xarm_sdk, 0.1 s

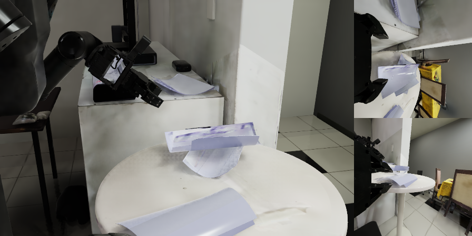R 189 -281 51, 81 56 -17, -8 -18 -98, 31. L 358 221 150, 80 -13 -58, -16 -99 1, 107. Camera 164 -751 462, 22 91 -35, 97 -23 0
right.set_servo_cartesian([188.9, -281.1, 51.2, -99.7, -5.8, -54.6])
right.set_gripper_position(249)
left.set_servo_cartesian([357.8, 221.2, 149.6, 179.3, -54.3, -8.6])
left.set_gripper_position(850)

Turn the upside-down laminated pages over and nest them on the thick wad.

right.set_servo_cartesian([182.6, -270.3, 46.9, -98.7, -2.1, -55.2])
right.set_gripper_position(243)
